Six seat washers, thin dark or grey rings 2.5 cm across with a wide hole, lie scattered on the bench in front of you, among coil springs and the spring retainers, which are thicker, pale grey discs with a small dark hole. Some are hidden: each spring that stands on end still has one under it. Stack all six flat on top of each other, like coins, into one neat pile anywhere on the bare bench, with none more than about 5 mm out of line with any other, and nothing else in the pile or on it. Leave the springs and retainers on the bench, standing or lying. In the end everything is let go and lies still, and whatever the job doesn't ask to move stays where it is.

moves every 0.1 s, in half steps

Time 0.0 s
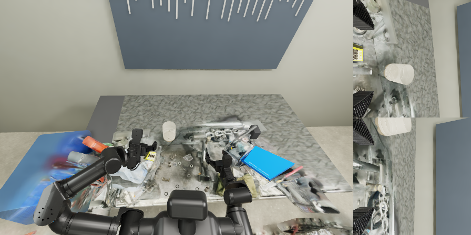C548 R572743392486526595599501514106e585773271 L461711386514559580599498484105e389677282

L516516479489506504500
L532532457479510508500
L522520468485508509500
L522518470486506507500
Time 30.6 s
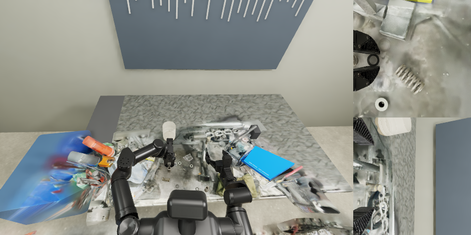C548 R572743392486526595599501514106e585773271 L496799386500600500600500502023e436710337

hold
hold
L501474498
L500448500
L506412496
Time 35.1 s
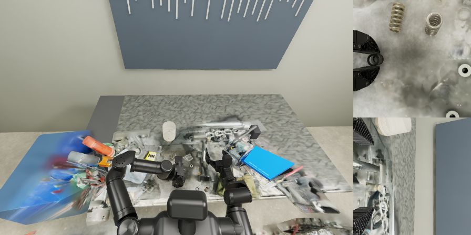C548 R572743392486526595599501514106e585773271 L512794347500600500600500501023e430706335

L496516498
L498514499
L497514501
L497512501
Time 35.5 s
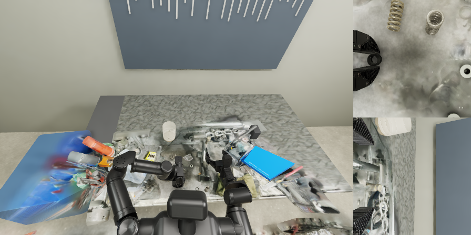C548 R572743392486526595599501514106e585773271 L512796347500600500600500502023e430707335

L498508499
L498504499
L498504499
L498504499
L498504499
hold
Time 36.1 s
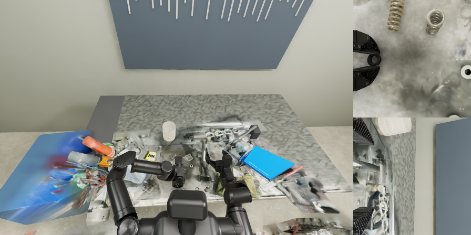C548 R572743392486526595599501514106e585773271 L512796347500600500600500502023e430707335

hold
hold
hold
R495500496501490492500 L500500500500500500519
R491498490501478483500 L500500500500500500519
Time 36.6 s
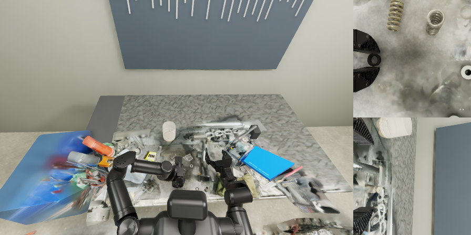C548 R571743391482526595598497520106e589772270 L512797347500600500600500502030e430707335

R495502487501474478500 L498474499500500500515
R497500488501476478500 L497448501500500500506
R494504489500478480500e587466490 L493428506507502499500
R495502491501480483500e580464491 L490422509514502497500
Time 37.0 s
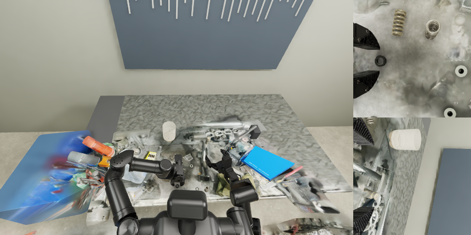C548 R568742388469529591592484537106e605767269 L511787346500600502600500501040e428703334

R501504492498484484500 L486422507514502497500
R496504489498484484500 L481422509514502497500
R494500489500482485500 L475424513516502498500
R494500489502482486500e558460488 L471426511516502498500e466444477
